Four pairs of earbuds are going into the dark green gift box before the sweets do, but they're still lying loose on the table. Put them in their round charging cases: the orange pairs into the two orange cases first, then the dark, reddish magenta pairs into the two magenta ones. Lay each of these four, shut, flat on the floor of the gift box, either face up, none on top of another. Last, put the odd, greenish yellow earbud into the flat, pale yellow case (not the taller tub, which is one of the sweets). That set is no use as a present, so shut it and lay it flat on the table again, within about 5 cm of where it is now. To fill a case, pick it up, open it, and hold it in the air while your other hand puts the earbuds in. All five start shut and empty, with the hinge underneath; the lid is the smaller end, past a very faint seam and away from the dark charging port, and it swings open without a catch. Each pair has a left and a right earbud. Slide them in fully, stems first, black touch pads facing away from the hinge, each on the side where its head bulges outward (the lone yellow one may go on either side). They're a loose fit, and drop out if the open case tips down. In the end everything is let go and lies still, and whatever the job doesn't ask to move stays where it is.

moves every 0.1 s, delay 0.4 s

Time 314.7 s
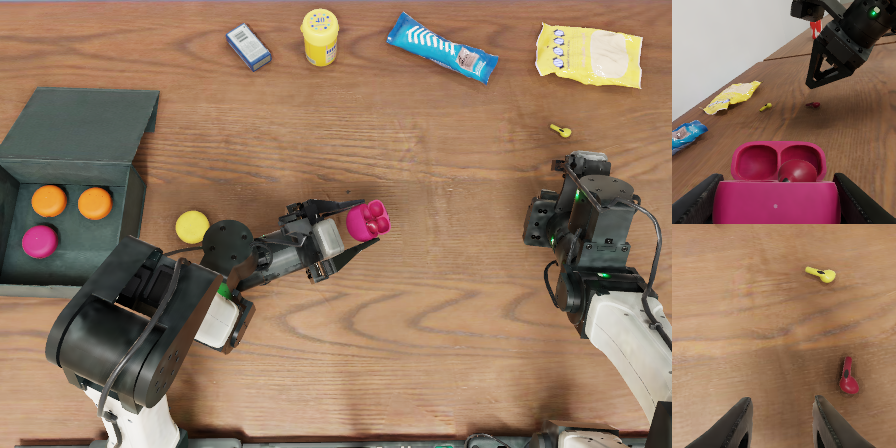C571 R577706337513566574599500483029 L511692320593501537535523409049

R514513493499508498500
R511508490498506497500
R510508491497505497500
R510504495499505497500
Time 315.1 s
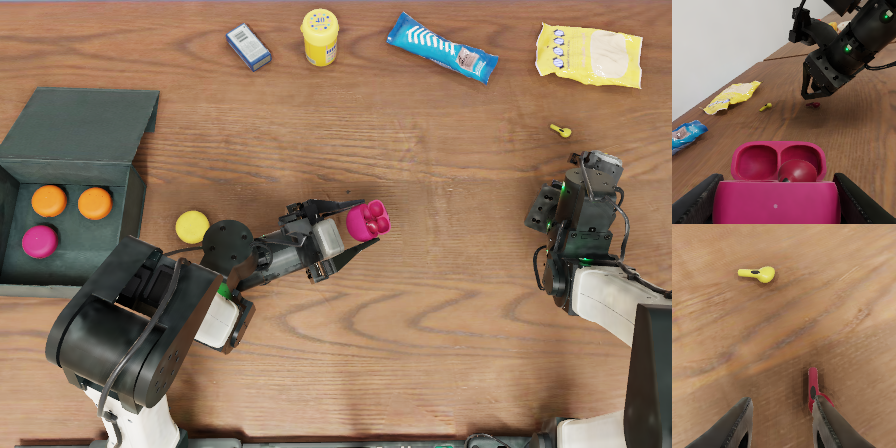C571 R585715342529564571592503460029 L511692320593501537535523409049

R510503496499505497500
R510503496499505497500
R509503496499504497500
R509503496499504497500
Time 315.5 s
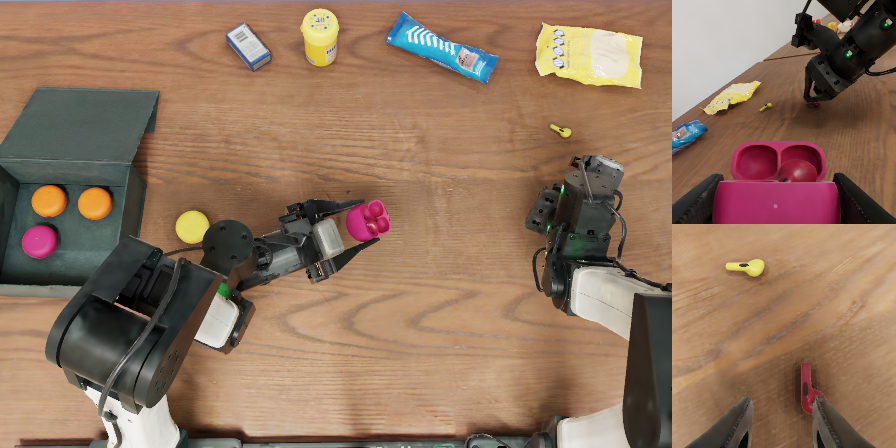C571 R586716341530564571591503459029 L511692320593501537535523409049

R509503496499504497500
R509503496499504497500
R509502496499504497500
R509502496499504497500
R508502496499504498500
R507502497499503498500
R507502497499503498500
R506502497499503498500
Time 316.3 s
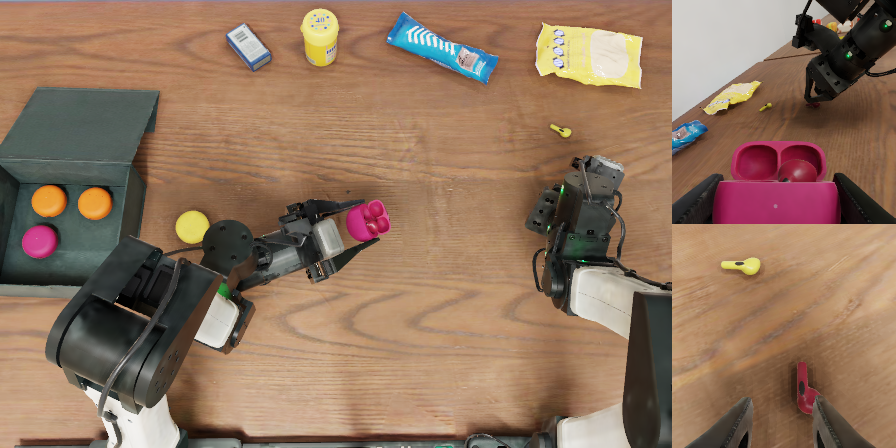C571 R586717341531564570591502458029 L511692320593501537535523409049

R506502497499503498500
R506502497499503498500
R506502497499503498500
R506502497499503499500
R505502498
R504501498
R504501498
R504501498
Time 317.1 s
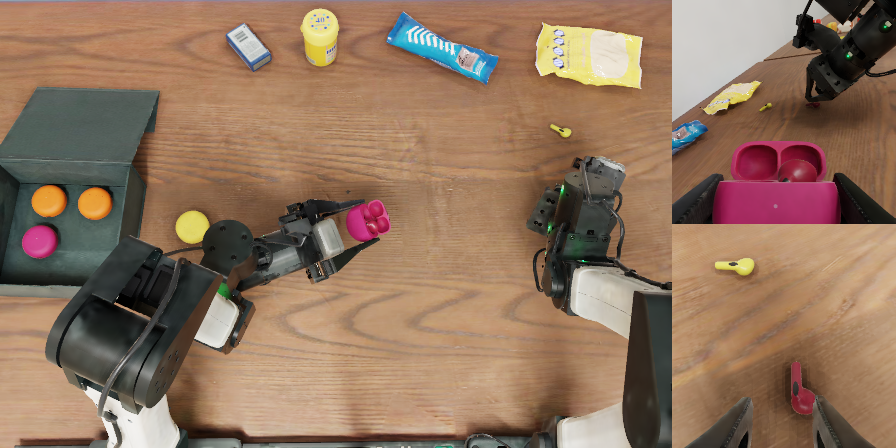C571 R587717341533564569590501457029 L511692320593501537535523409049

R504501498
R504501498
R507509498
R510517497
R509521500
R506521502
R502514505
R501509506
